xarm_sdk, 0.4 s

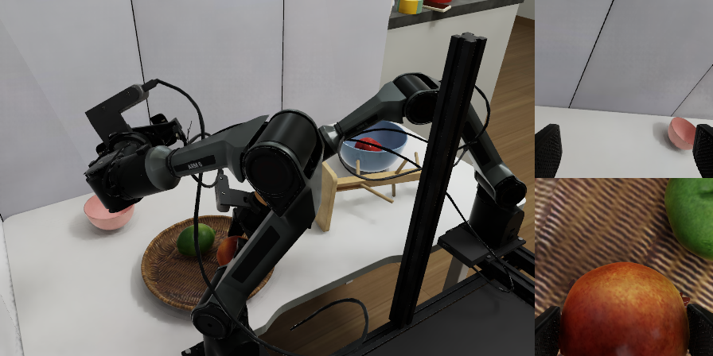R 216 184 66, 17 44 -88, 93 -36 0, 73. L 310 312 327, 89 -41 -21, -30 -86 42, 78. Camera -439 485 733, 72 -41 -56, -50 -87 0
right.set_servo_cartesian([216.5, 183.9, 66.1, 179.8, -28.5, 68.9])
right.set_gripper_position(619)
left.set_servo_cartesian([310.2, 312.3, 327.3, 116.4, -62.1, 41.3])
left.set_gripper_position(663)

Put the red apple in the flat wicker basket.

right.set_servo_cartesian([218.1, 182.0, 62.6, 179.6, -28.3, 68.6])
right.set_gripper_position(761)
left.set_servo_cartesian([310.3, 312.3, 327.4, 116.4, -62.1, 41.3])
left.set_gripper_position(664)
